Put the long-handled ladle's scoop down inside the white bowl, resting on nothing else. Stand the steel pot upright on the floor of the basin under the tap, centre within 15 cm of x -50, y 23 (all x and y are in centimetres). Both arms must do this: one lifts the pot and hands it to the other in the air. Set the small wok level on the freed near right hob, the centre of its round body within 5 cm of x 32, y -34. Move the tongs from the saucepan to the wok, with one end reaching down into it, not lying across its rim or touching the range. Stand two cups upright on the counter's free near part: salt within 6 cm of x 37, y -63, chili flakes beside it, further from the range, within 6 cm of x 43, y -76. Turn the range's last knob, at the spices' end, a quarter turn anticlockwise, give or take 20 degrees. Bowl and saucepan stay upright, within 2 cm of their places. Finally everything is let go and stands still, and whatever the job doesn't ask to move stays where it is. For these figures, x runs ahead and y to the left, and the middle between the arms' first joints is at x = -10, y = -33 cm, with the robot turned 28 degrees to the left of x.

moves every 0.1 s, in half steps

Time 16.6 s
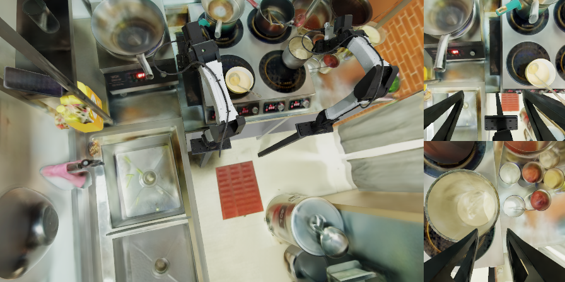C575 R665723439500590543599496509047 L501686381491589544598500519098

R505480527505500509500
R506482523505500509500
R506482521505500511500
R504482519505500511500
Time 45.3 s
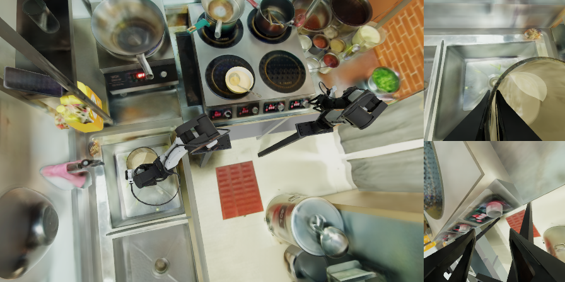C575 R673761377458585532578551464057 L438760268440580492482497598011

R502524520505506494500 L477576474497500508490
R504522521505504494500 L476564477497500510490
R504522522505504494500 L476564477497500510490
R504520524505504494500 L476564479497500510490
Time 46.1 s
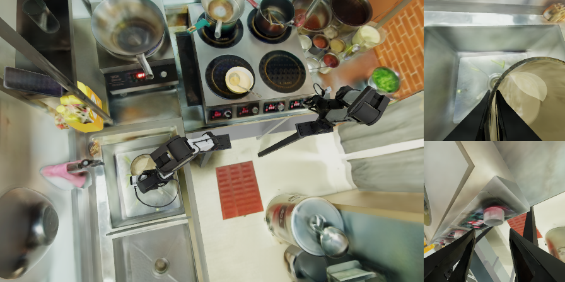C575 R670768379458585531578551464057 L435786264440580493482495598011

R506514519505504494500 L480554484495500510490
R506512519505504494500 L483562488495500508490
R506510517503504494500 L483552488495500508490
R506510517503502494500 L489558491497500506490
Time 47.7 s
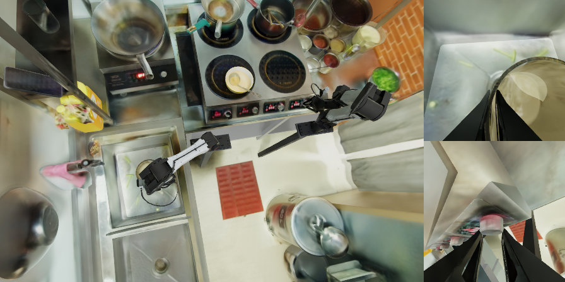C575 R670771381460586532578550463033 L432823262437577491482497598011

R501498506504498496490 L504512502
R501500506505490490490 L506510505500500500532
R503500506506484484490 L508510505502500498532
R503500506506478477490 L508510505500500498524
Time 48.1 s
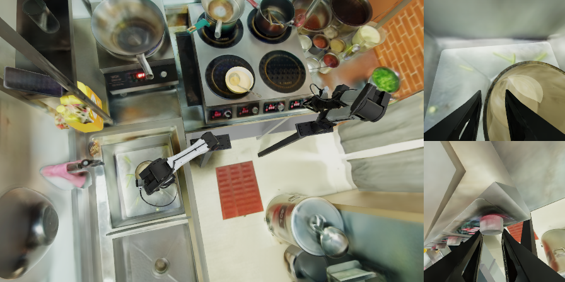C575 R670771381463587531582547467033 L430822261434575491483497599041

R503500506509472473490 L517518508503498492500
R503500506509470469490 L521520508503496490500
R501500506509470471490 L521520508503498490500
R501498506509470471490 L539498510503498492500
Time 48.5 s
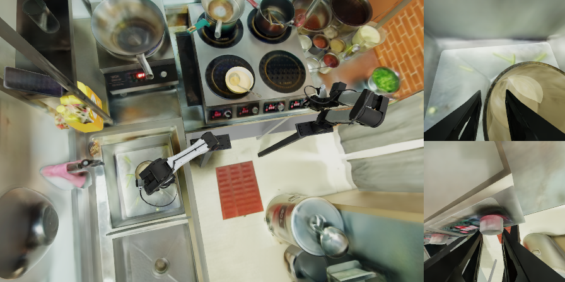C575 R670771380473592528593533483033 L431822262434575492483496599042

R501498506509470473490 L555474512503498492500
R501498506509472473490 L559444510501498494500
R499498506507474475490 L539410496494500501500
R499498506506478481490 L504404482489502511500
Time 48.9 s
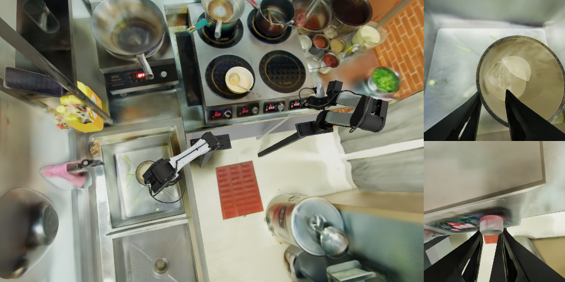C575 R671772380483595527598518499033 L445818267441581494480493598042

R497498506506482484490 L491400485487504511500
R497498506506482484490 L492402499489504507500
R497498506508480483490 L495398508492504503500
R497498506508480483490 L495396512494502501500
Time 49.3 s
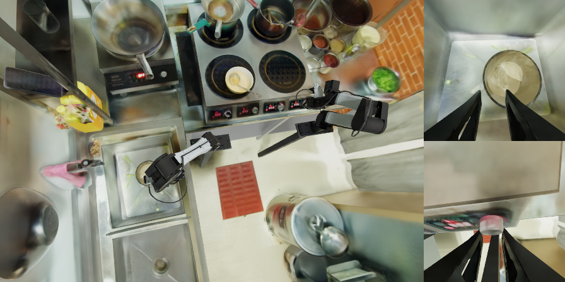C575 R672772380490596527599507509033 L446804267439579491480495598042

R495498506508480485490 L494400516494502497500
R495498506508480485490 L498404524497502494500
R495498506505486490490 L500436518499500494500
R495498506505486490490 L506440521499500492500
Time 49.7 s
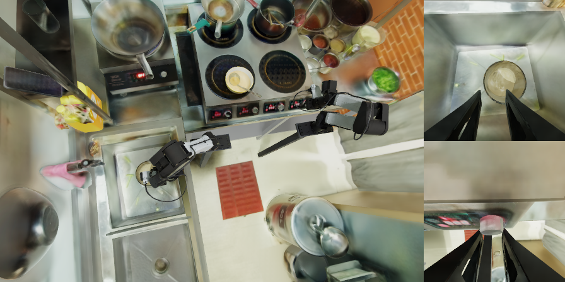C575 R672772380497596528598498519033 L445790269438578490482498598042

R493498505505484488490 L514438525499498490500
R495498506508480485490 L517420534499500490500
R493498505505486490490 L504432521497500494500
R493498505505486492490 L504436522497502494500
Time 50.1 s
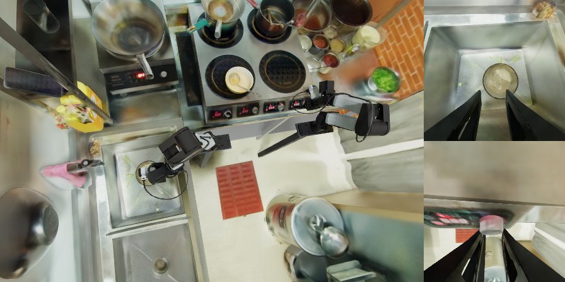C575 R672772380503596529596489527033 L445779272439578489482500598042

R493498505505484490490 L515442532499504488500
R493498505507480487490 L518428542497506488500
R493498505505484490490 L511440529497504492500
R493498505505484490490 L513444533497506492500
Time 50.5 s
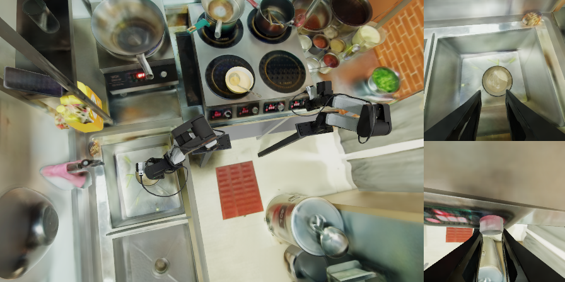C575 R673772380508595531592481534033 L445768276439579490486502599042

R491498505505482490490 L520450540497508488500
R491498505505478486490 L519432548493512487500
R491498505505484492490 L511440533493510493500
R491498505505484492490 L511442533491512493500
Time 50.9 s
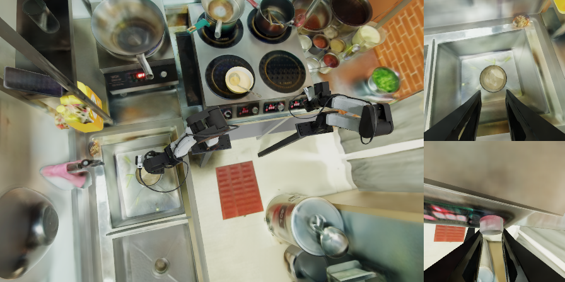C575 R673771381513594533587473541033 L446760283441580491491504600042

R491498505505482490490 L511440535491516491500
R491498505505478486490 L505422547487522493500
R491500505505484492490 L499430530488518497500
R491500505505482492490 L503434532486520497500
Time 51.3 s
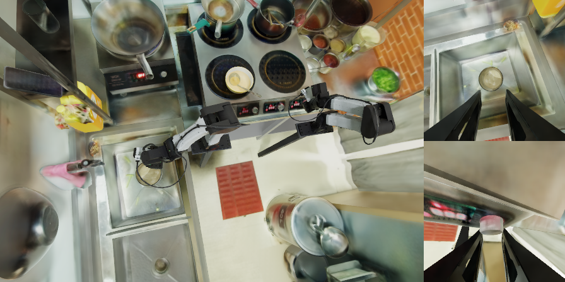C575 R673771381518592536581466548033 L446750288441581494500508600042

R490500503505482490490 L510440539485524492500
R490500503505478486490 L509426553483530492500
R490500503503482492490 L502432536484522498500
R490500503503484494490 L503432534484522498500
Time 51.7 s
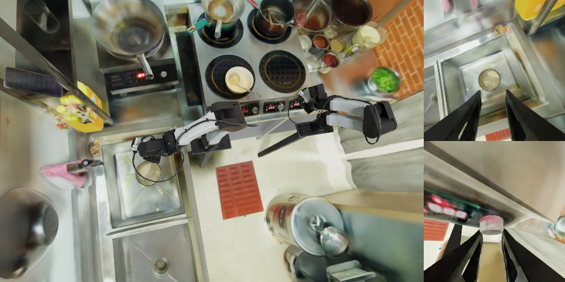C575 R674771381522589539573458554033 L446742295442581496512513598042

R490500503503484494490 L509440535484522494500
R490500503503482492490 L508436539484524496500
R490500503503484492490 L505432535484522500500
R490500503502488496490 L508448523488514501500
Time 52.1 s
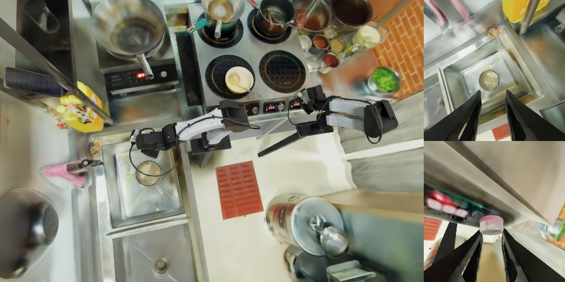C575 R674771381525587542567453558033 L446735301443582499523518596042

R488500503500490498490 L508456519488512499500
R488500503500490500490 L507460515490510499500
R488500503500490500490 L505456515490512501500
R488500503500492500490 L503456512490510503500
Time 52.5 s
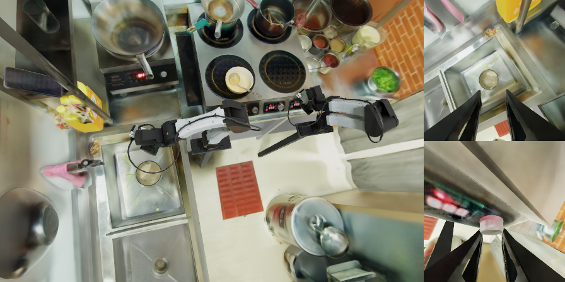C575 R674771381527586543564451560033 L446732303445584500528519594042

R488502503500492500490 L503458512489510505500
R488502503500492500490 L503458512491510505500
R488502503500492502490 L501456512491510505500
R488500503502492504490 L499456512491508505500
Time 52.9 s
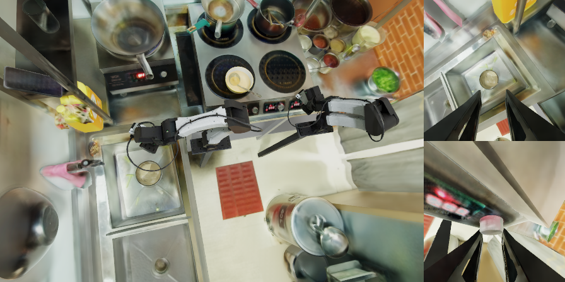C575 R674771381528586543561449561033 L446730305446584500532521593042

R488502501502494504490 L501460510491506507500
R488502501500494504490 L502468504493504505500
R488502501500494504490 L504472500493502505500
R488502501499496506490 L502472500493502505500
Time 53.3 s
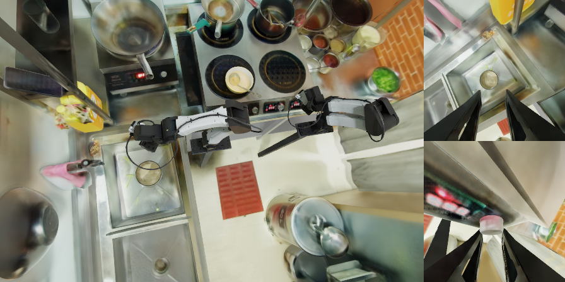C575 R674771381528585544560448562033 L446729306446584500533521592042

R488502501499496506490 L500472500495502508500
R488502501499496506490 L500472502495504508500
R488502501499496506490 L498474502495504506500
R490502501499496506490 L498482502
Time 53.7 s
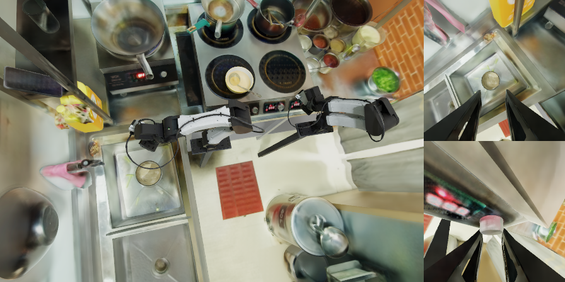C575 R674771381528585544559448562033 L446726306443582499533524591042

R490502501499498506490 L500494500
R488502501499498506490
R490502501499498506490 L504504500
R490502501499498506490
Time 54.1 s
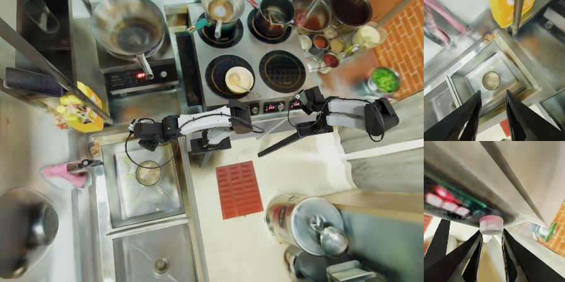C575 R674771381528585544559448562033 L446725306444583499534525591042

R490502501499498506490
R490502501499498506490
R490502501499498506514 L512500521499508506500
R490502501499498506513 L524498541497516512500
R490500501499498506518 L538500564496526520500
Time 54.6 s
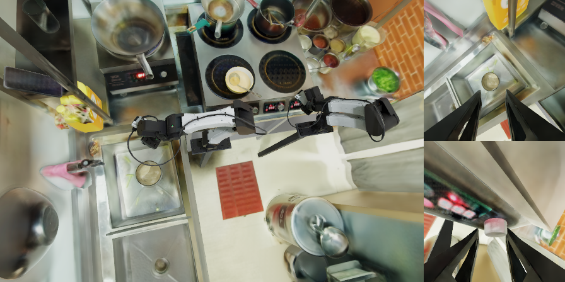C575 R672772381524587544560451563047 L449725310441581501538526589042

R504498502502502498508 L541500570494532523500
R508496503502502496505 L529500555496526520500
R512492499503504492500 L525500555496526520507
R512486497501504492500 L524500561494528521507
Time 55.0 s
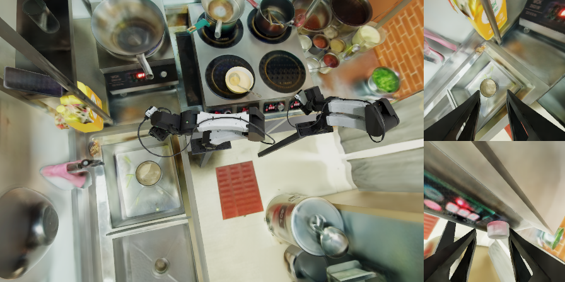C575 R670771381521587545560453564053 L456724321434574510549533581046

R513486495501504492500 L523504555494524518500
R511474487501506492500 L525498555496524522500
R508460483499506492500 L526498557496524524500
R510460481499506492500 L523502553496522520500
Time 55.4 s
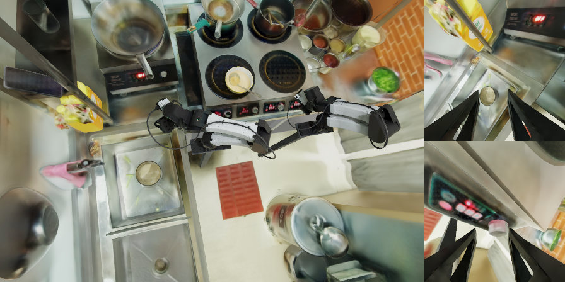C575 R668768381518586547560453565054 L463724332429567521559541570048

R520448482497510490500 L525498555496522520505
R532438479493512485500 L522494557496522524505
R532440483495510485500 L521500550496518520500
R537438496495508485500 L523500551496518520500
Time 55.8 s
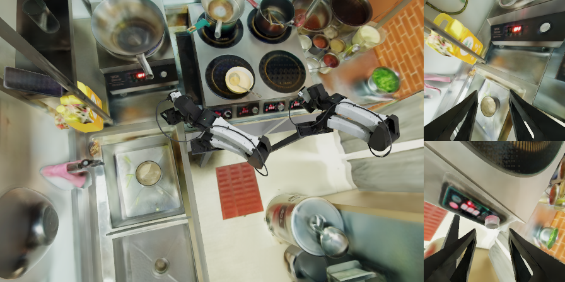C575 R667759380516586548562453563054 L469723342427561532566549557052

R544442502493508485500 L523494555498516524500
R544450506491506487500 L519496548500514520500
R538450522493500491500 L521496550500514520505
R537454534493496493500 L519492552502514524505
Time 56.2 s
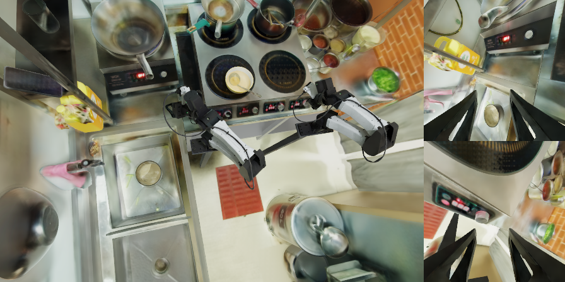C575 R672752383519587545564454562054 L475723352427555541569557545056

R533460533493496493500 L517492552502514520500
R529466547492492497500 L519492554502514522500
R528472561494490501500 L518486558502516524500
R526476559496492502500 L519492554502516522500
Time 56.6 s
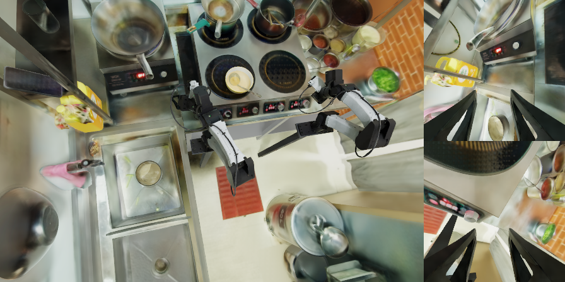C575 R677749389518590539565460564054 L482722362429549551569564533057

R525474569500490502500 L520492556500518522505
R525474573500490504500 L524490563501520526505
R527472567502494502500 L522488559502518522500
R529474571500494502500 L524490563502520524500
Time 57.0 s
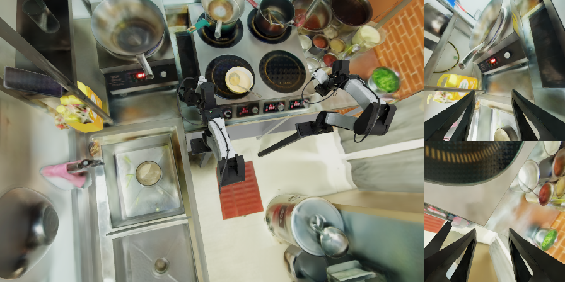C575 R679747398512592537565465567054 L487723371433544559566572521061

R529478571498494504500 L526484565504522524500
R528482561496496504500 L524486561504520522500
R532484564498498504500 L528486565504522522506
R534488564495498506500 L531484569506524525506
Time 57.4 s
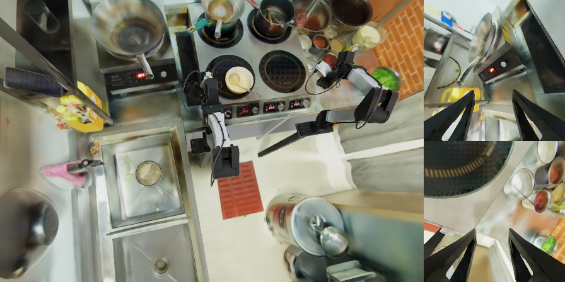C575 R682745408507593535565469570054 L493723381438540567561579510065

R533490556494498503500 L528484561506522521500
R534494560494498503500 L532482566506524523500
R534498560493498505500 L535480570506528523500
R533502550491498505500 L534482564506526521500
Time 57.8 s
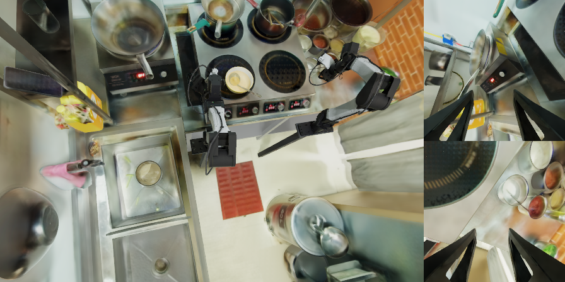C575 R686745419502594534565473571054 L498724390443537574553585498066

R535508550489500505500 L537474572508528521505
R533512550487498505500 L544466581510532521505
R530514543487498505500 L541466574510530517500
R532518541487500507500 L544464579510532517500
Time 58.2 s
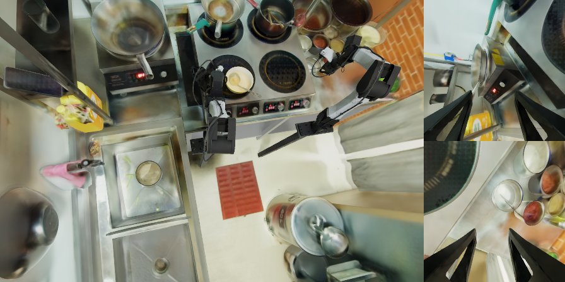C575 R690746429498595531565478573054 L503725399451534580544589489071

R532522541485500507500 L546462583510536519500
R530522537487500507500 L545468575508532517500
R532528539487500507495 L548472577508534519505
R532532537485500507495 L552472580506536521505
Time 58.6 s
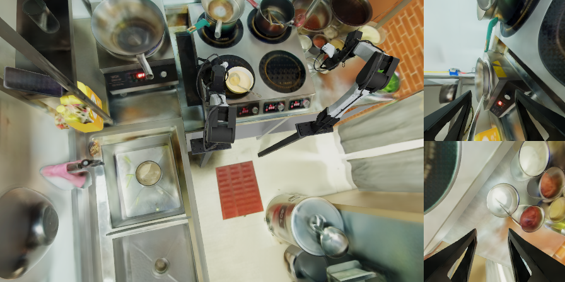C575 R693749438493595529565482574051 L509723409460532586533593481074

R531528533485500507500 L547476573506532517500
R531532533485500507500 L549476575506534519500
R531536533483500508500 L553478576506538519500
R529534529483500506500 L547482569504534517500
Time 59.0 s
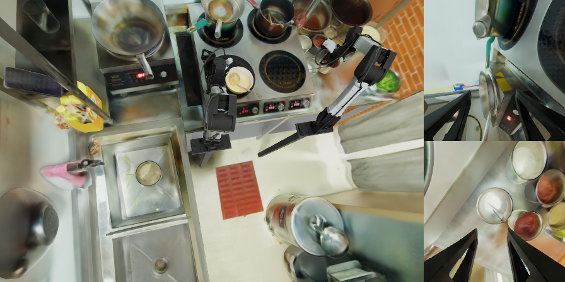C575 R696753448489596527564487575049 L515722420471530591521595475075

R531538529483500506500 L553482572504536519506
R531542527481498508500 L557484576502538520506
R528536523483500508500 L551486568502534516500
R526536517483500508495 L548492563500532516500
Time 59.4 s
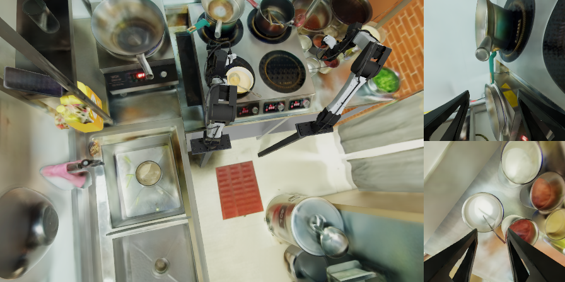C575 R700757457485596525564490576048 L522720430483529594508596472080

R522534504481500506495 L545498553501530514500
R522530504483500506500 L543502551499528514500
R520530500483500504500 L540508542497526512500
R517528490483502504500 L531510531495520508500
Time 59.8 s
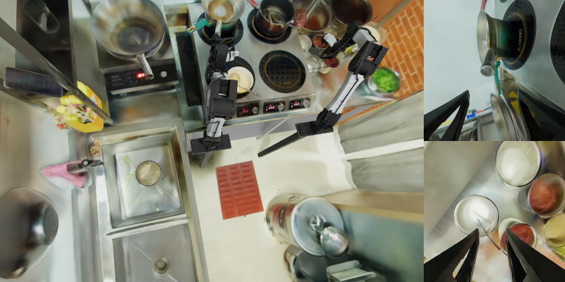C575 R702760462482596523563493577045 L526718437492528596498596472080

R517526488483502504500 L527512527495518506500
R515526487483502504500 L524514523495516506500
R517526490486502503500 L524518523495514506500
R517526488486502503500 L522518522496514504500
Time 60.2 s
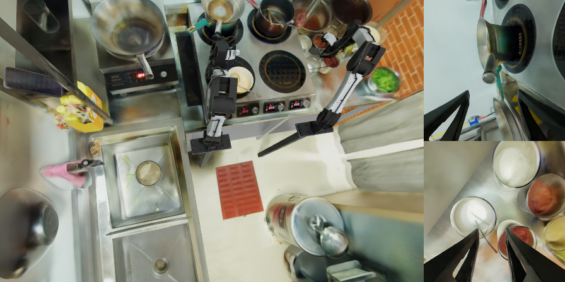C575 R702761464481596522563495578045 L528718440496528596493596471080

R518526486486502503500 L522516522496512504500
R517526490486502503500 L520514522496512504500
R518526486486502503500 L518512518498512504500
R516524482486502503500 L517514514498510502500
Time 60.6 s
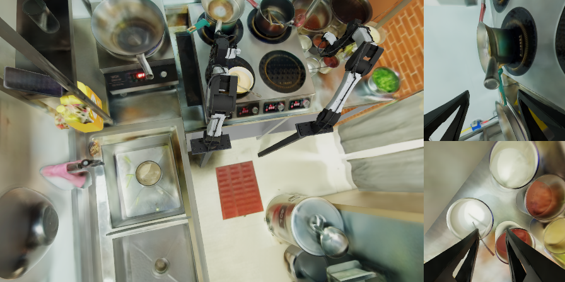C575 R703762466480596521563496578045 L530718443499529596489595471080

R513522475486502503500 L513518509496508500500
R513518475486502501500 L511518509496506498500
R512518477486502501500 L509516507
R514518479488504501500 L509514507
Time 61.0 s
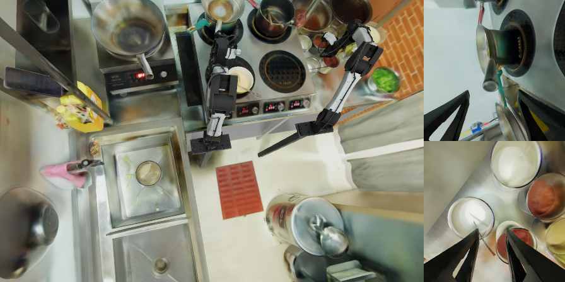C575 R703762466479596519563498578045 L531719443500530595489595470080

R512518479488504499500 L507512507
R510514483490502499500 L506504505
R505508488494500497500 L504498502
R502504496 L502494502
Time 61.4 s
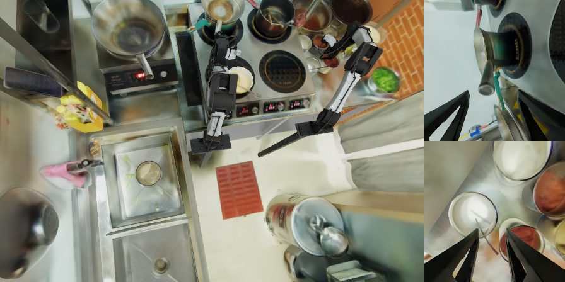C575 R704764463478596515564502577045 L531721443502532595488594469080

L500494502
L500494502
hold
hold
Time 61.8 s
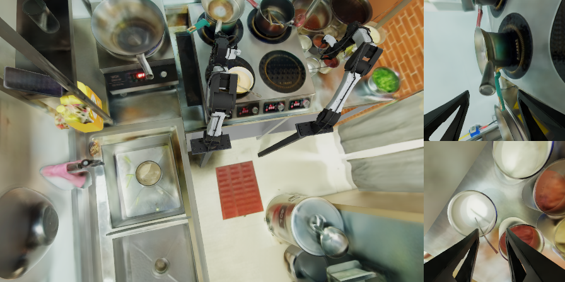C575 R705765463479597515564502577045 L532720444502531595489594469080

hold
hold
R500516504502500500494 L494492518504506500500
R501532508502500500494 L486490535506514501500
